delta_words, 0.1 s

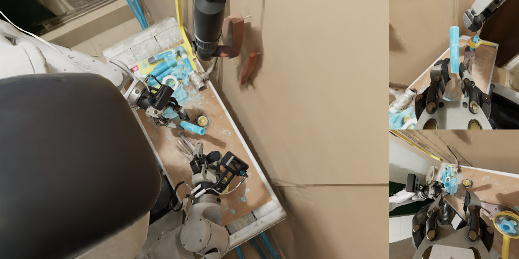R 31 881 96, 2 46 89, 66 66 -36, 50. L -33 944 182, 85 18 -50, -51 0 -86, 20. Camera 1070, 0 99 17, 100 0 0

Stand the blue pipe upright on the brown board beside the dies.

R left 17 up 1 away 23 tipaway 2 ccw 2 tipleft 3 open 1 L right 1 near 1 tipaway 0 close 16
